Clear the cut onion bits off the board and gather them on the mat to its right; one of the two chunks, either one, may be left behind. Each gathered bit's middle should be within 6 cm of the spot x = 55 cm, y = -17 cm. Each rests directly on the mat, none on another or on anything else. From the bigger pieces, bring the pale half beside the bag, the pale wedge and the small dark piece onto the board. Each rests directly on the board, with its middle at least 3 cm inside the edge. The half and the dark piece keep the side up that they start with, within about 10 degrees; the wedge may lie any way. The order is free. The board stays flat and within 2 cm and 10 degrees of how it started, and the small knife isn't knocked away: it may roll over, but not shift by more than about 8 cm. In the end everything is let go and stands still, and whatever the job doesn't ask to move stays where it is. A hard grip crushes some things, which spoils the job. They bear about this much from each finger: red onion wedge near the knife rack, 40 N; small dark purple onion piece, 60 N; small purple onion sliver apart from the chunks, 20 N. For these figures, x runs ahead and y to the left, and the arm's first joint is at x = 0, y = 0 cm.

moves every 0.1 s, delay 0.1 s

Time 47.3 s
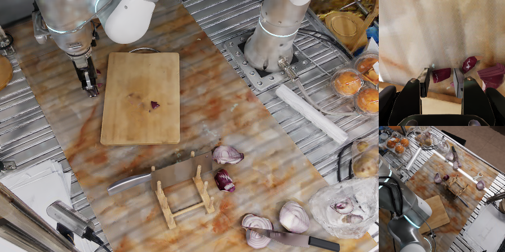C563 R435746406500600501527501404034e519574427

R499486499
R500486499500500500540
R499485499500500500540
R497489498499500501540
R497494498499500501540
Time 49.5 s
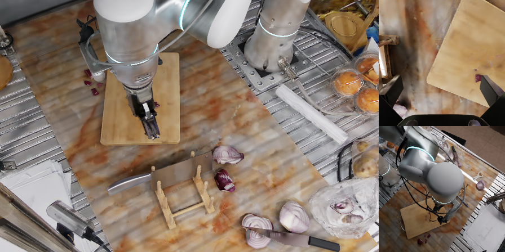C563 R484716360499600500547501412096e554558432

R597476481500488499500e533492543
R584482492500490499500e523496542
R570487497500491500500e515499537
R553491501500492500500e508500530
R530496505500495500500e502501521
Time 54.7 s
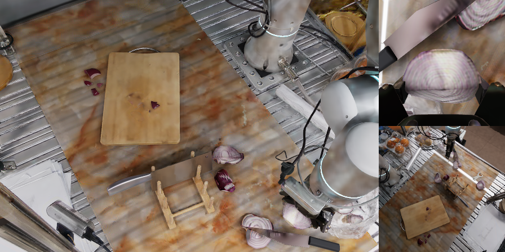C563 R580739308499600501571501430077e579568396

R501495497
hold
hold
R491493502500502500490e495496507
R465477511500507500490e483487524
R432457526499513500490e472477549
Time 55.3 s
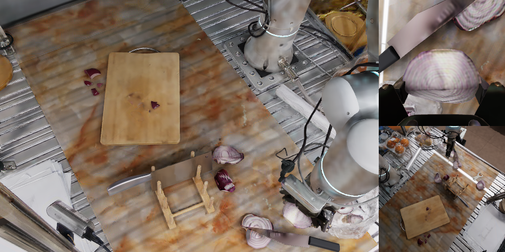C563 R576735310500600501569501428077e576564404

R406443545499520500490e468472573
R397438566499524500490e474474591
R401440583499525500490e487480601
R416448592499524500490e502489601
R436459590499522500490e516497590
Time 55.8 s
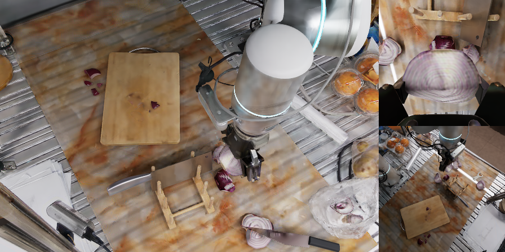C563 R533709338500600501540501408077e567555436

R459472575499517500490e521503570
R477485549500511500490e516504543
R492495522500504500490e508502518
R499499506
hold
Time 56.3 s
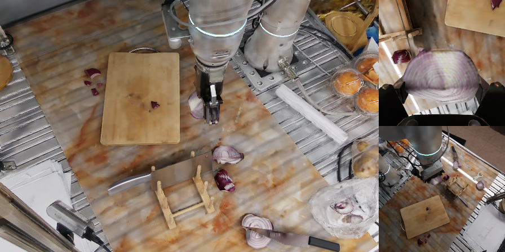C563 R517699364500600500520500402077e573555461

hold
hold
R494504500500502500490e498499493
R476514498500507500490e493497475
R452528499501513499490e482496452
R433543505501517499490e469499436
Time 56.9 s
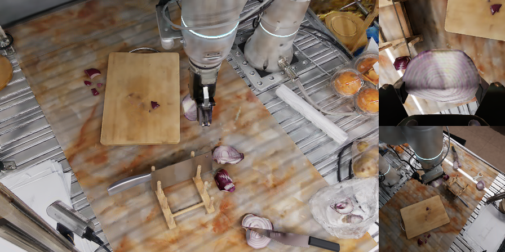C563 R508703363499600499512499401077e568556453

R421554514501520499490e455506432
R419561528502521499490e446513437
R426562535502519499490e442519449
R443553533501515499490e449520464
R466536524501510499490e465515479
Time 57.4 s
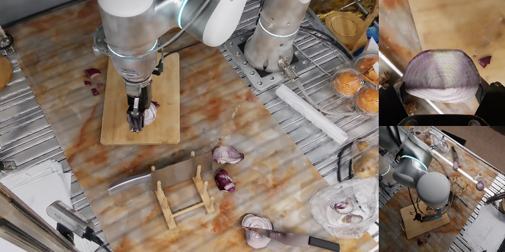C563 R474727372499600500483499402077e550559429

R486516510501504499490e485507491
R496503501
R498499498
R500500499
hold
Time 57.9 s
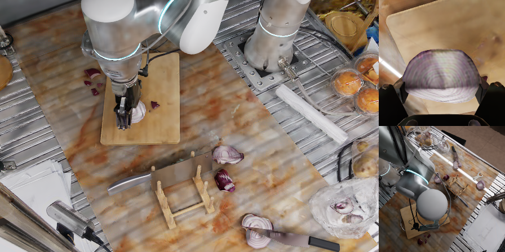C563 R468734377500600501477501403077e542562424

R500506499
R500512499
R501517500
R502518501
R503518502
R503517503
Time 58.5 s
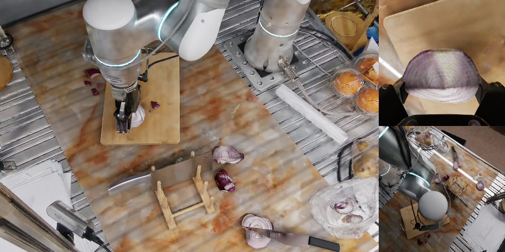C563 R468740376500600500477500403077e539565421

R503511503
R502508502
R501508501
R501508502
R501506502
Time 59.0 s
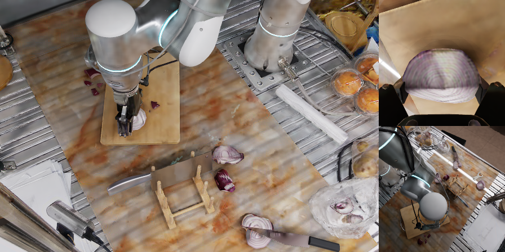C563 R468744376500600500477500403077e536567418

R501504502500500500514
R501502501500500500514
R502497502500500500514
R501492502500500500509
R501488501
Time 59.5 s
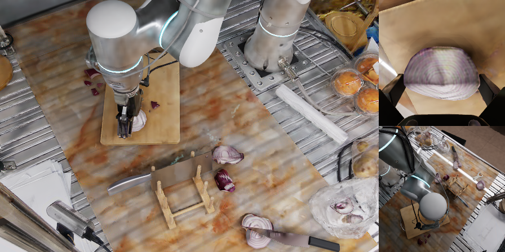C563 R468744376500600500477500403091e536567418

R500486500
R499486500
R499487500
R498486499500500500485
R498486499500500500485
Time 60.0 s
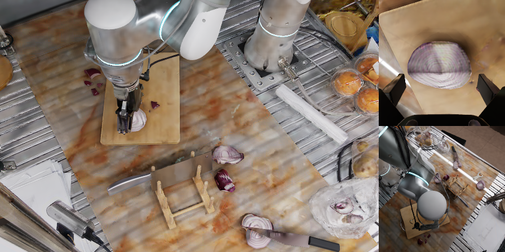C563 R469738377501600501477501403091e540564422

R497490498499500501485
R498496498
hold
hold
hold
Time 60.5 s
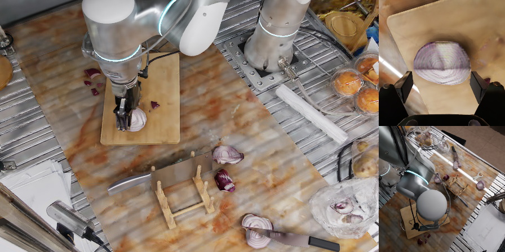C563 R468735376500600500477500403076e544562425

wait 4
R509497497e506497502
R532488490500497500500e522490509
R561478484500493500500e540483521
R584474485500491500500e552480536
R597477495501490500500e554482550
R598483508501489500500e547488559
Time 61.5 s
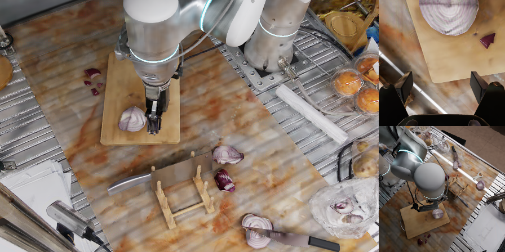C563 R498725369499600500485500401076e558557436

R587490518500489500500e537494561
R567496521501491500500e524499552
R541500517501494499500e510501536
R516502511e502501517
R503501506
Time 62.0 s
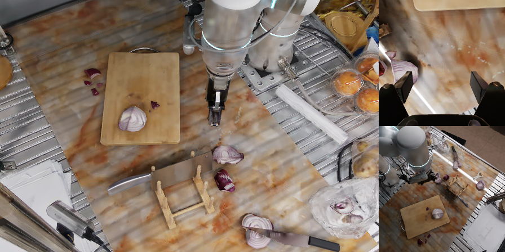C563 R525723376500600500498500400076e570555456

hold
hold
hold
R512506479500497500500e493499481
R539518441500492500500e485499442
R550523433500490500500e488501429
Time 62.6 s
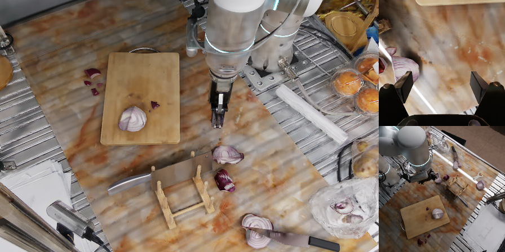C563 R530725367500600500500500400076e569555451

R536514460501491500500e494502457
R510505489
R498501499
hold
hold
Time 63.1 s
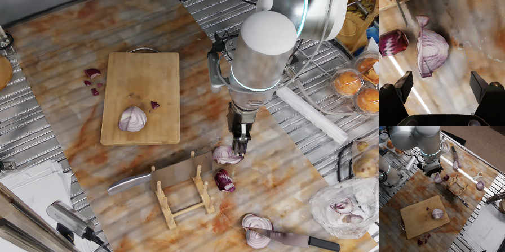C563 R539729357500600500508500400076e566555436

hold
R499505498
R498511497
R499510499
R499511500
R498512498
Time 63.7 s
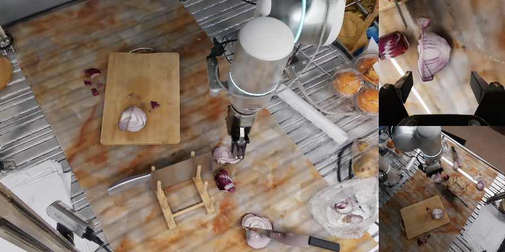C563 R539733355500600500507500400076e566556431

R499510501
R499510501
R498513498
R499511501
R499511501
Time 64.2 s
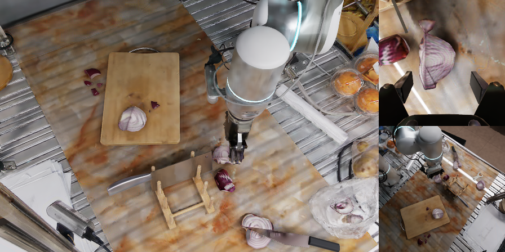C563 R538738355500600501507501400076e565557424

R498512497
R499510500
R498510500e493504489
R498512497e492506485
R500510500
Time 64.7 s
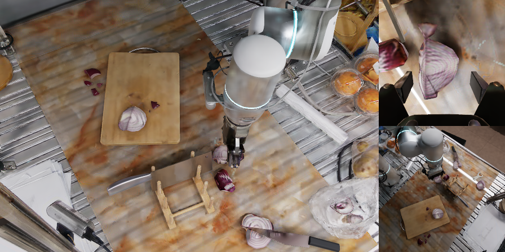C563 R537743354499600500507500400076e563559417

R501511501
R499512498
R499510501
R499508501
R499507499
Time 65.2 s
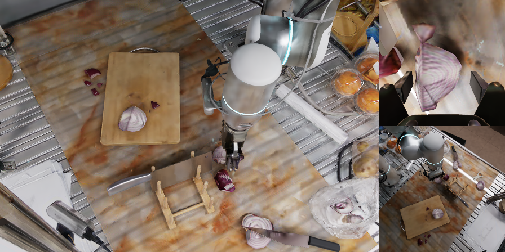C563 R537748353500600500508500400076e562562411

R500506501
R500505501
R500502500500500500460
R500501501500500500460
R500500501500500500460
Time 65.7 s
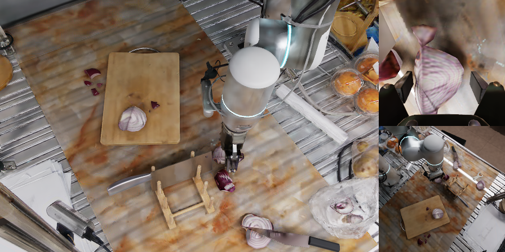C563 R537749353500600500507500400059e561562409

R500501501500500500474
R501495501500500500480
R501490502500500500480
R503487503499500500480
R505487503
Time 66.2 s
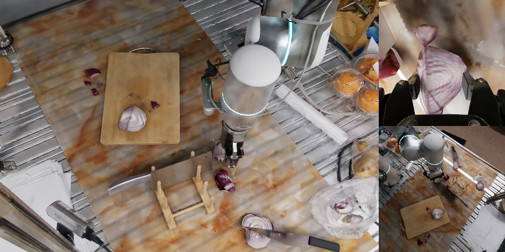C563 R537747354500600500508500400054e562561412

R507488506
R507488506
R507488505
R507489506
R507489505
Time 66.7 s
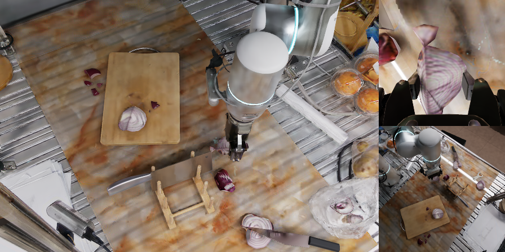C563 R540741357500600500507500400054e564558421

R507488506
R504492503
R502497500
hold
hold
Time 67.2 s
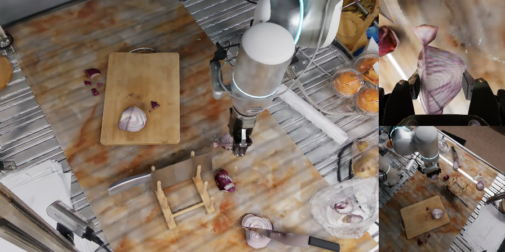C563 R541738358500600500507500400054e565556430

R501495501e501498508
R501483505e505495528
R502467509e508493553
R503455513499500501490e510494575
R505450515e510500587
R507452517e506508590
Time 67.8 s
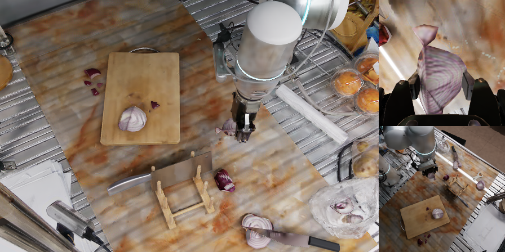C563 R543724366499600503508503400054e568555451

R506459522e502515584
R506469520e501517568
R505481511498500499490e500513543
R502492504e499506519
R500498501
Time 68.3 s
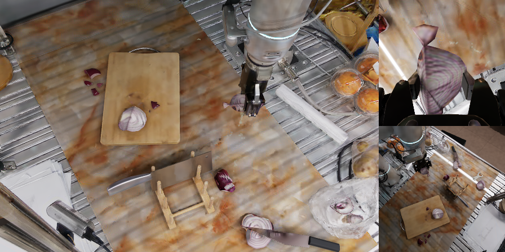C563 R546711374500600501507501400054e569560479

hold
hold
hold
R496501500500502500490e502499498
R484505500500506500490e506495488
R468511501500512500490e511491474
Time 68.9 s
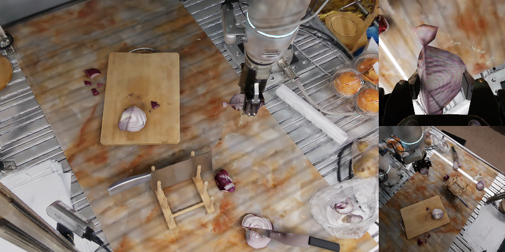C563 R544712374500600500504500400053e570559476

R452517506500518500490e511488460
R440522513501523500490e506487449
R433528522501525499490e497489442
R429532531501527499490e486492440
R430535542502528499490e474497443
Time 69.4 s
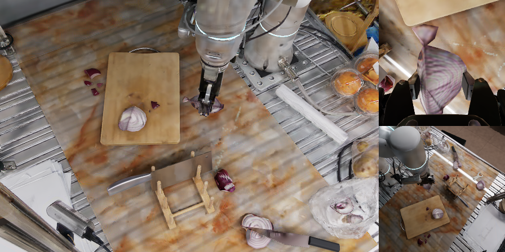C563 R514722381500600499466499406053e569555457

R436537550502527499490e465502451
R444535553501525499490e461506461
R456531552501521499490e461508473
R469525542501516500490e467508483
R483516525500509500490e478506490
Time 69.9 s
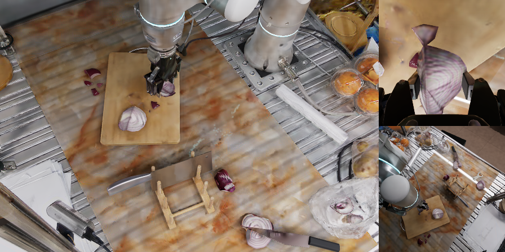C563 R488737404499600500433500426053e556556439

R495508510500503499490e490503496
R498502502
R498500498
hold
hold
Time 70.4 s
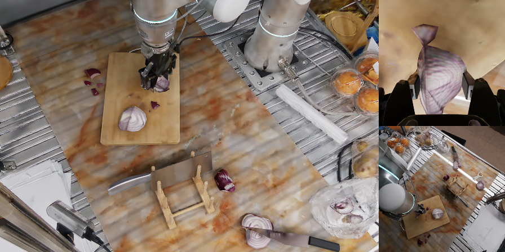C563 R486739407500600500431500428053e551557437

R499506499
R499511500
R501512501
R502510502
R502507502
R502506502
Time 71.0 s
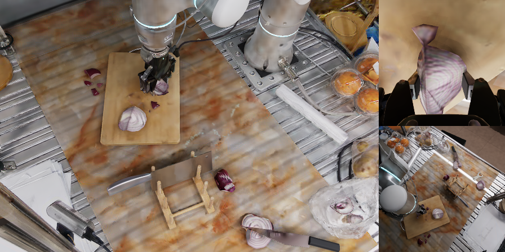C563 R486743406500600500431500428053e547559434

R501503501500500500514
R501502501500500500514
R501496501500500500514
R502491502501501500509
R500486500
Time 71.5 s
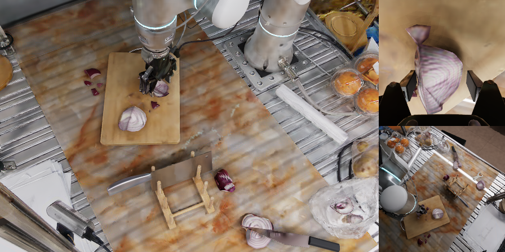C563 R486743407500600500430501428067e548559434

R499485499
R499485499
R498485498
R497485498499500500493
R497485498499500500493
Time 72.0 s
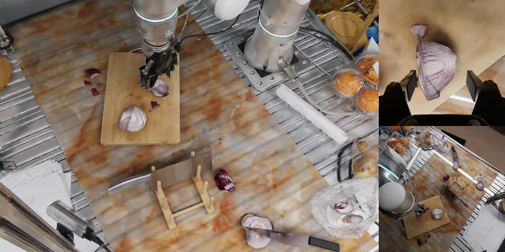C563 R487736408501600501431501428067e555557439

R496489497499500501493
R497495497
hold
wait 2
R501499497500498500500e502500501
R506497491500493500500e504499501
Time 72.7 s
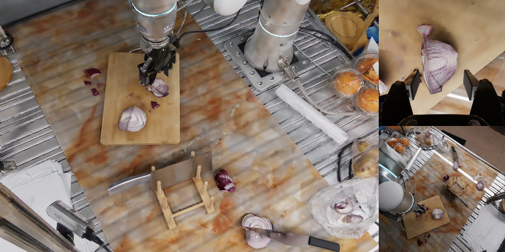C563 R486734407500600500431500427060e558556442

R512495481500485500500e508499501
R518493471500477500500e510498502
R526492466500472500500e512498503
R532491460500467500500e514498506
R539490458500462500500e514498508
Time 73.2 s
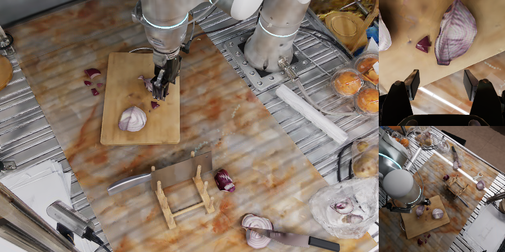C563 R496730393500600501469501405060e562555443

R545489457499459500500e515498510
R549487456499456500500e514498512
R554488461500455500500e511499514
R556488464500455501500e508499516
R556488468499456500500e505500518
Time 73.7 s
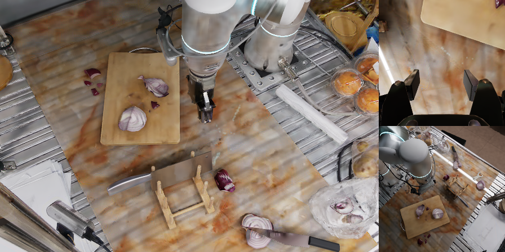C563 R521725373500600501548501412060e567554449

R555490476499458500500e501500518
R551491484500462500500e499501518
R548492489500465500500e497501516
R542493491500470500500e496501513
R534495495500475500500e496501510
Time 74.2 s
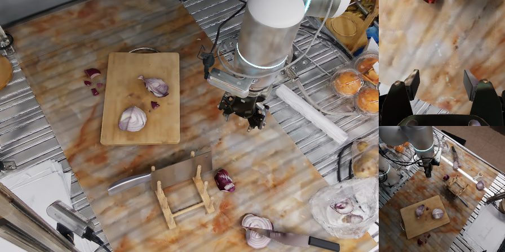C563 R546720364499600500593501463060e568555456

R525497497500482500500e497501507
R515498499500490499500e498501505
R507499501500496499500e499500502
hold
hold
